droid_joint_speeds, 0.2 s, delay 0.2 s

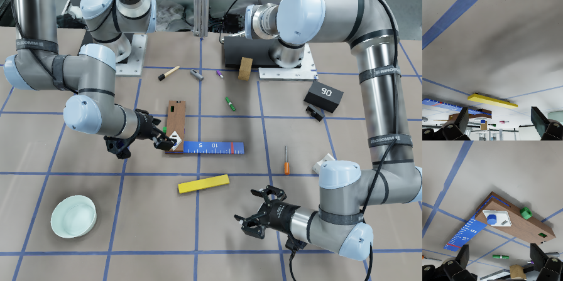R joints 91 -71 106 -102 -62 48, 455 -102 107, -36 48 -80, -79 -61 -1, 87. L joints -86 -143 -60 -104 54 -37, 670 130 65, -44 -62 -64, 81 -58 0, 87. Camera 891 -2 803, -51 5 -86, 1 100 5

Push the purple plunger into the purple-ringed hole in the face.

[-0.30, -0.25, 0.78, -0.84, 0.28, 0.64, 0.00, 0.00, 0.00, 0.00, 0.00, 0.00, 0.00, 0.00]
